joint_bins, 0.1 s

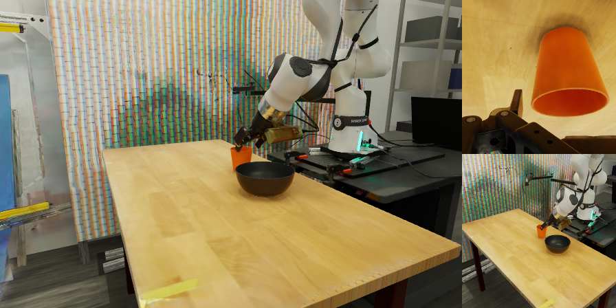R joints 47 18 -32 -141 -51 140 139, 459 -7 88, 12 -62 -77, 98 18 0, 87. Camera 951 869 319, -43 -87 -24, -90 44 0

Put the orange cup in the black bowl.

126 132 127 129 126 132 129 254
